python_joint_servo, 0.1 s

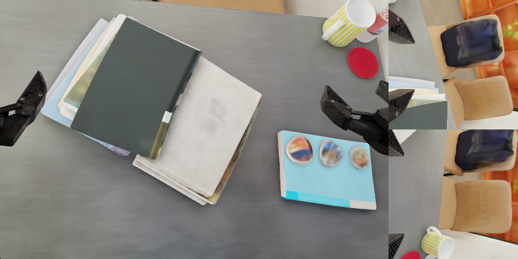R joints 25 -21 -17 -158 -56 72 -29, 375 -231 206, 80 10 -59, 12 -99 0, 108. L joints 28 9 28 -154 -6 59 -47, 369 316 217, 82 -23 -52, -32 -94 -9, 71. Camera 144 196 733, 26 -25 -94, -6 -97 24
right.servo_j([0.432, -0.360, -0.296, -2.761, -0.984, 1.265, -0.514])
right.gripper.move(0.108)
left.servo_j([0.495, 0.165, 0.484, -2.695, -0.108, 1.026, -0.813])
left.gripper.move(0.071)

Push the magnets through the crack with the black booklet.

left.servo_j([0.696, 0.144, 0.469, -2.653, -0.083, 0.695, -0.696])
left.gripper.move(0.031)
